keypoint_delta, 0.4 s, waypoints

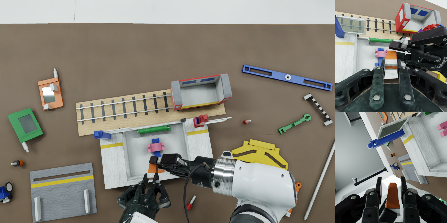R -24 667 -43, -90 40 15, 32 86 -40, 30. L -36 645 -85, 19 79 59, 95 -29 9, 26. Camera 873, 1 99 15, 100 -1 0

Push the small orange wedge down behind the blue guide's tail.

R618445509518552494531535495 L501509522478531461527515464
